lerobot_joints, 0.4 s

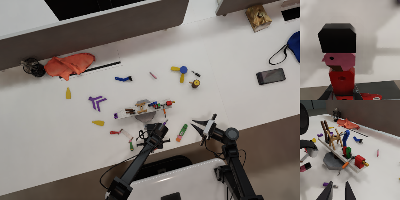R joints -9 59 19 25 -55 -13, 295 -203 181, 66 73 -17, 74 -67 0, 16. L joints -49 117 94 -69 2 -41, 242 15 59, -10 0 -100, -14 -99 1, 24. Camera 277 27 1353, 16 -4 -99, -26 -97 0
{"right_j1.pos": -9.2, "right_j2.pos": 59.1, "right_j3.pos": 19.3, "right_j4.pos": 25.3, "right_j5.pos": -55.3, "right_j6.pos": -13.0, "right_grip.pos": 19, "left_j1.pos": -49.0, "left_j2.pos": 117.3, "left_j3.pos": 93.9, "left_j4.pos": -69.3, "left_j5.pos": 2.4, "left_j6.pos": -40.6, "left_grip.pos": 27}

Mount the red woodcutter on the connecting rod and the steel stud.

{"right_j1.pos": -10.0, "right_j2.pos": 73.7, "right_j3.pos": 30.4, "right_j4.pos": -4.9, "right_j5.pos": -57.7, "right_j6.pos": -44.5, "right_grip.pos": 18, "left_j1.pos": -55.0, "left_j2.pos": 105.5, "left_j3.pos": 73.6, "left_j4.pos": -37.5, "left_j5.pos": -18.4, "left_j6.pos": -33.5, "left_grip.pos": 0}
